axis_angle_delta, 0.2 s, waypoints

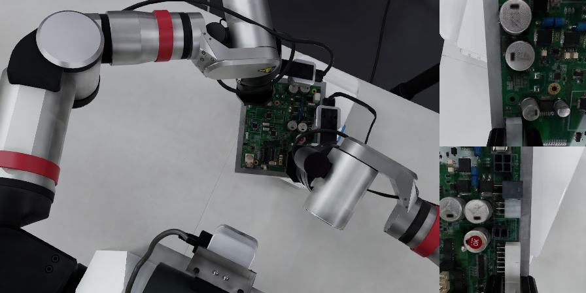R 327 -96 203, 22 9 -97, 32 -95 -2, 13. L 426 63 202, 3 -11 -99, -95 -31 1, 13. Camera 146 16 1166, 14 6 -99, 41 -91 0

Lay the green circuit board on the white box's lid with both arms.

right position: 0.7 -1.0 -0.8; rotation: 0.01 0.01 -1.00 8.3; gripper: 0.0
left position: 2.8 -2.6 -1.0; rotation: -0.15 -0.04 -0.99 8.1; gripper: 0.0
